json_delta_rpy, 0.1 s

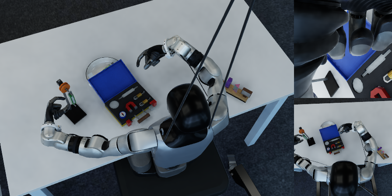R 335 39 233, -45 89 -2, 75 37 -54, 43, tips -38 67 132, -37 123 131, -32 75 77, -47 78 73, -57 80 60. L 291 367 175, 40 -92 0, 92 40 -6, 31, tips 13 75 132, 11 119 131, 14 82 77, 29 84 75, 42 84 66. Camera -418 243 1305, 49 -14 -86, -28 -96 0

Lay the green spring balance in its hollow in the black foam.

{"right": {"grip": 0.54}, "left": {"position": {"x": -0.5, "y": 0.2, "z": -0.5}, "grip": 0.41, "thumb": {"thumb_x": -0.3, "thumb_y": -0.9, "thumb_z": 0.4}}}
